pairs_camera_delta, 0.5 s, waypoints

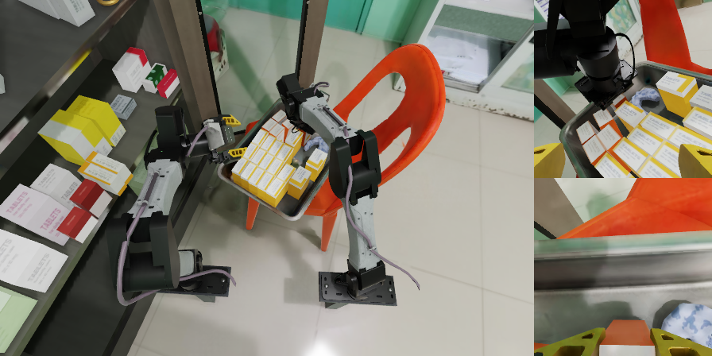R 140 -184 1016, 33 0 94, 80 54 -28, 24. L -73 -107 802, 90 -22 38, 26 96 -4, 61. Camera 895, 2 -47 -88

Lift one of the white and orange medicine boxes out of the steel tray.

R: position x=+14 y=-10 z=-56 rotation rx=+0.4 ry=-0.4 rz=-3.2 grip=-6 | L: grip=-1
